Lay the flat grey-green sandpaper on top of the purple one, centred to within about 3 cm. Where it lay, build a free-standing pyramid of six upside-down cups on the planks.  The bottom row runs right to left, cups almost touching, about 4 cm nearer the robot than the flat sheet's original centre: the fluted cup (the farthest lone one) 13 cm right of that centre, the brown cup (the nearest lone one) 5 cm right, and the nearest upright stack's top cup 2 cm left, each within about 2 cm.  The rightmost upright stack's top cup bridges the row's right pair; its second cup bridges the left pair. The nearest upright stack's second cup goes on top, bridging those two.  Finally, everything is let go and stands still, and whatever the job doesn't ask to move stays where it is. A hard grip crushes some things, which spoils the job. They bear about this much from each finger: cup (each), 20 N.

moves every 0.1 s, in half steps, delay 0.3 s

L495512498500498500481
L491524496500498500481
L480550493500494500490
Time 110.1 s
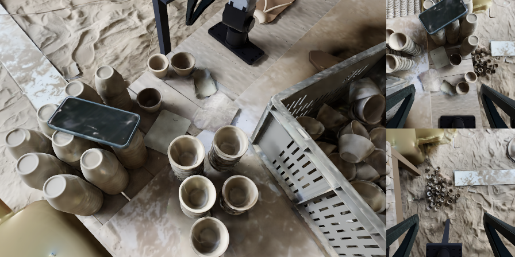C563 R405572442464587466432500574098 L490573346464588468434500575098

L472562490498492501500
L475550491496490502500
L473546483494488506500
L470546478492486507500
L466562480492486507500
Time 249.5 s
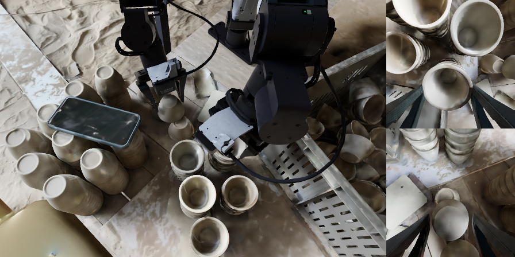C563 R486626329527578444410500457065 L519613297478596483434498575069

hold
R499494503
R498486505
R495468512 L500492500
R492450518501500497500 L500482500
R487430523499502489500 L502462499
R485418526499504482500 L502442499
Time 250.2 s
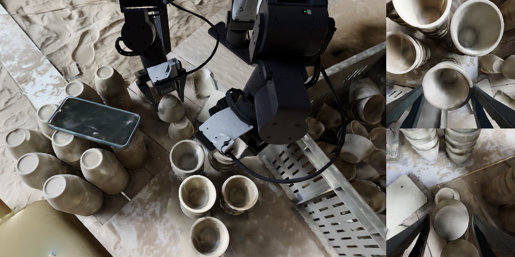C563 R486626329527579445410501457065 L519613297478596483434498575069

R478424530502508470500 L498430508502498504500
R472444536508512459500 L491428521507496508500
R472462540512514450500 L481446540516494516500
R475470538512514446500 L470462557522490527500
R481464536510514442500 L458482573529486537500
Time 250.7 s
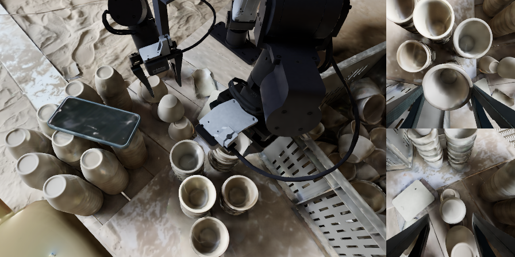C563 R484614333532575443409507458065 L518604295478595480434500575069

R484452529504514441500 L450484580531484545500
R484442525501514440500 L447480586529482550500
R483438523500514441500 L444466585526480552500
R483438523500514441500 L443458583522478554500
R481440524501514440500 L440458578521478555500
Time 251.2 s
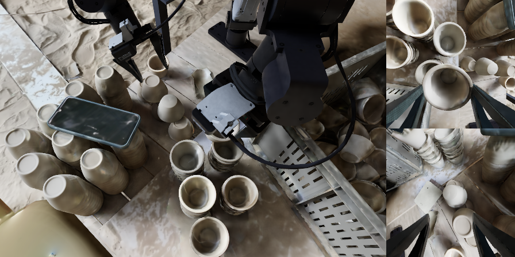C563 R477611341547569445412538472065 L513601303464593493432480570069

R482440526501514440500 L440462574522478557500
R481438524501514440500 L442462568522478557500
R479438525500514441500 L441462567522478557500
R478438523500514441500 L441460567522478557500
R477442524498512442500 L442458566522478557500
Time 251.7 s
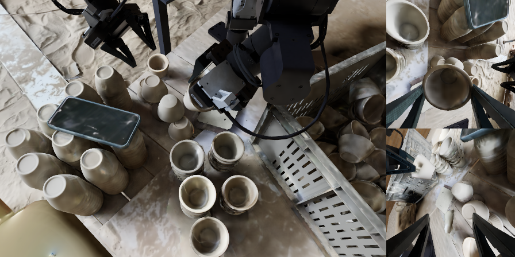C563 R472603347560552440427567485065 L504600319441580503434449555069

R476446522498512442500 L441458564522478557500
R474452523498512442500 L441458564523478558500
R472456524497512445500 L441458564523478558500
R472458524497514445500 L439456563521480559500
R469456523495514446500 L439454560521482559500
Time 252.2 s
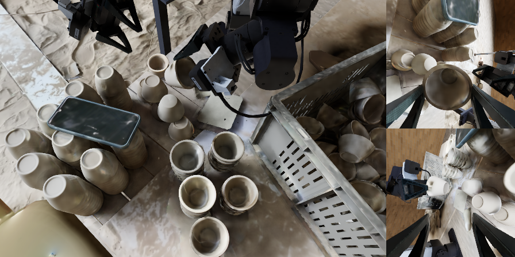C563 R467598354567533433454589497065 L496599333420560505445424535069

R472456520494512451500 L440452558521482559500
R473454517490510457500 L446452552520482557500
R481454511489508472500 L460450531512488548500
R486460508489504481500 L467444518508492544500
R489468506491502487500 L471446514505494538500
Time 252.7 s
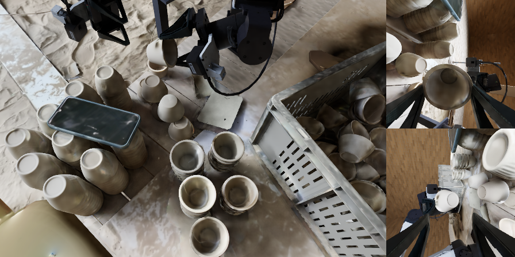C563 R462597359566514426487599507065 L486599348406535500465407513069

R489476506493502490500 L472456524505496534500
R489484506493502492500 L477454524502496529500
R490488503494502497500 L485452510496496523500
R492492502495502498500 L489456506493494520500
R491494500 L490464507493494517500
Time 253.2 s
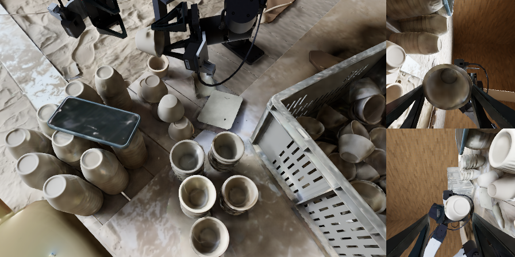C563 R460593361565504424500600505065 L480598354401516495484401499069

R491496500 L490472515495494516500
R493498499 L491472516495494516500
R496500500 L493472513492494514500
L496474509491494512500
R500506500 L497474506491496512500
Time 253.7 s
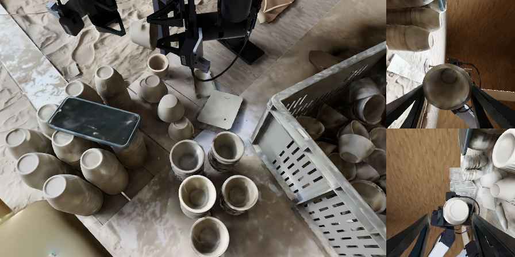C563 R459591361564501424502600503065 L477595357400508494493400494069

R500506500 L498478505490496510500
R500506500 L498482505490498507500
R499504498 L500484504489498506500
R499504498 L500486504491498505500
R499504498 L500486504491498505500
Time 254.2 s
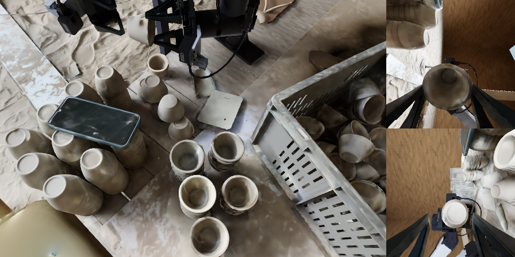C563 R459591361564501423501600502065 L476594358400503492497400493069

L500486504491498505500
R499504498 L502488504491498505500
L501490502492498502500
L500494500
hold
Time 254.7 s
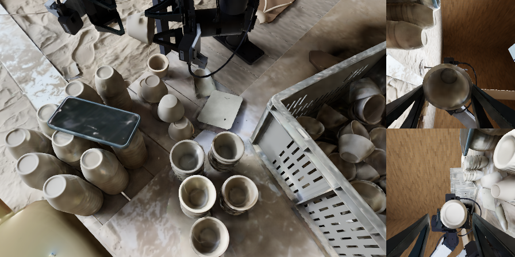C563 R459591361564501423501600502065 L476593358400502492498400495069

hold
hold
hold
hold
hold
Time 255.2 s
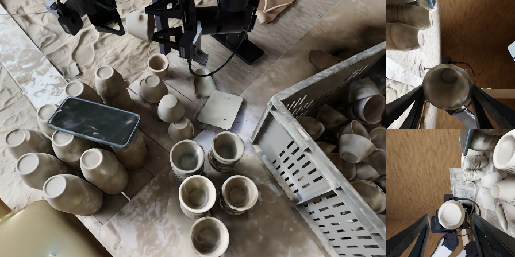C563 R459591361564501423501600502065 L476592358400501491499400497069

hold
hold
hold
hold
hold
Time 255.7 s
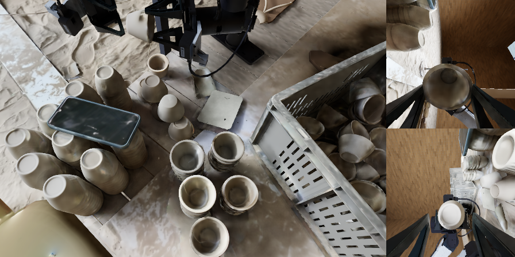C563 R459592361564501423501600502065 L476592358400501491499400498069

hold
R506500499
R512500498
R528500496
R541500496
R538500495
R539500497
R532496496
R531496499
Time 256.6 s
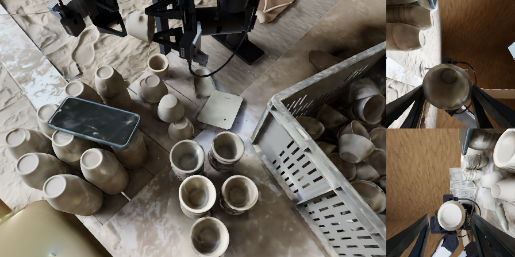C563 R461592361565501424501600503065 L476592358400501491499400497069

R531494499
R525492500
R523488501
R523488501
R526488502
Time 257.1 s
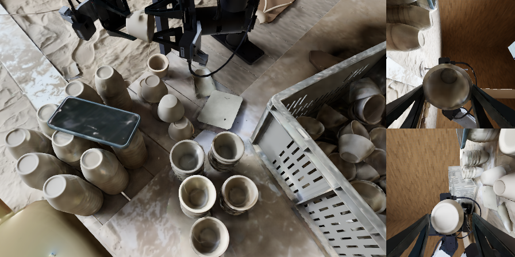C563 R466593359565502424502600504065 L476592358400501491499400498069

R524486503
R523486504
R521486505496500502495
R520486507496498502495
R520486507496498502495
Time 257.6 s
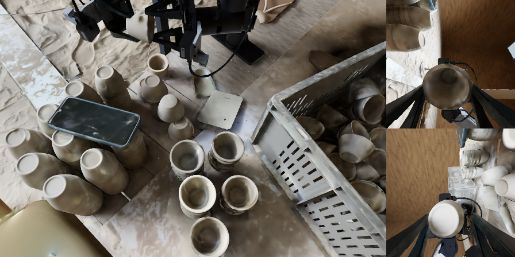C563 R468594358564502423502600504065 L476592358400501490499400497069

R520488507
R518488508
R515490508 L501496502
R510492506
R502494504
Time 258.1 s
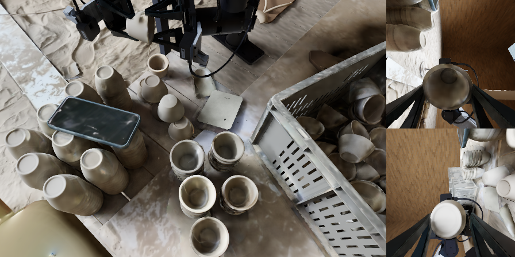C563 R469593358563502423501600504060 L476592358401502490499400497069

R498498501497500499495
R498498501497500499495
hold
hold
hold
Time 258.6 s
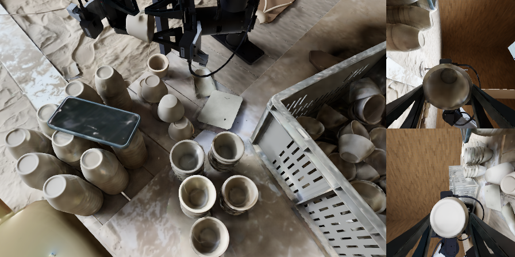C563 R471592359564501423501600502056 L476592358400501491499400498069

hold
hold
hold
hold
hold
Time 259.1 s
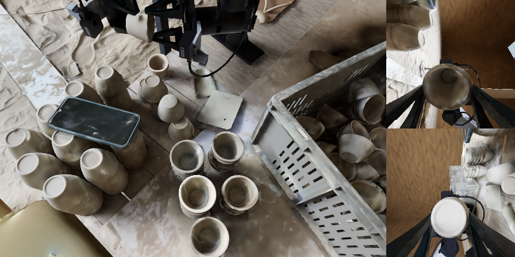C563 R471592359564501423501600502055 L476592358400501491499400498069

hold
R499502498500500500495
R499502498500500500495
R499504498503500501494
R499504498503500501507
hold
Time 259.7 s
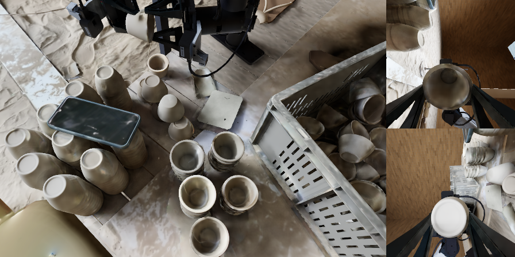C563 R471591359564500423501600502054 L476592358400501491499400498069

hold
hold
hold
hold
hold
hold
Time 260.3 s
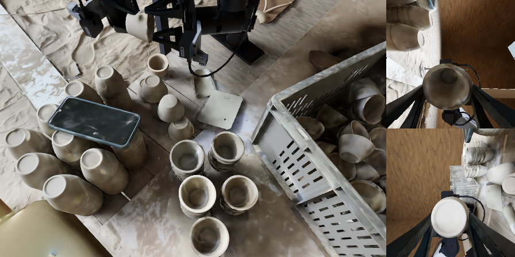C563 R471592359564501423501600502054 L476592358400501491499400498069

hold
hold
hold
hold
L499500503498502501515
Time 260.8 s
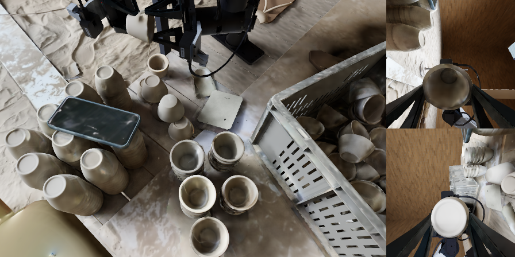C563 R471592359564501423501600503054 L476592358400502491499400497069

L499500503498502501515
L500500500500500500509
R500494500 L500506500
R500494500 L500506500
R500494500 L500506500
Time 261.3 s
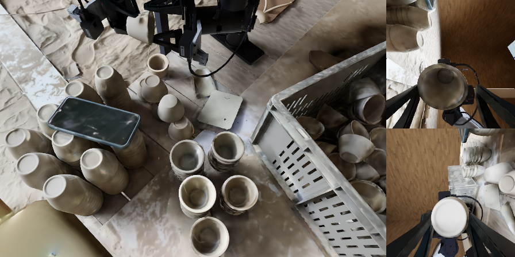C563 R471593359564503423501600504054 L476591358400501491499400499083

R498494501 L508504498
R494494501 L517504498
R491494500497500504500 L533504493501502497500
R488496500497500506500 L545504491499504494500
R489498492499498519500 L550502487494508485500
R489494488499498528500 L547498490488512477500
R498492480500496541500 L539500492483516468500
R505494479499494548500 L534516500485520460500
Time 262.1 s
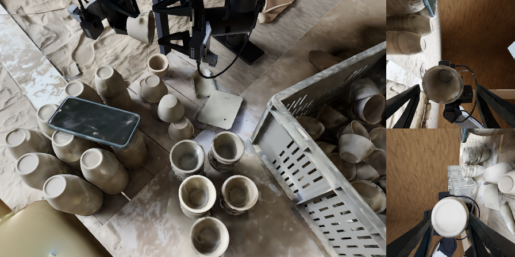C563 R471593359564504424499600504054 L482591355401502489498400500083

R512498480502494554500 L533530502489520454500
R516500482502494558500 L539526504483520448500
R523506483505494559500 L543516504477522442500
R521512484507494560500 L546508509471524438500
R516520482508494561500 L546510514472524436500
